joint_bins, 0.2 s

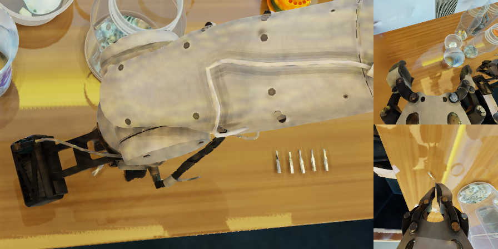R joints -166 110 130 -80 8 -10 43, 290 82 34, 0 1 -100, 97 25 0, 3. L joints 109 -80 -121 -134 51 -29 -61, 358 335 218, 79 -24 -57, -27 -96 2, 120. Camera 138 193 847, 21 -23 -95, -5 -97 22

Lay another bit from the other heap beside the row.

131 128 127 125 119 120 124 0 128 128 128 128 128 128 128 255
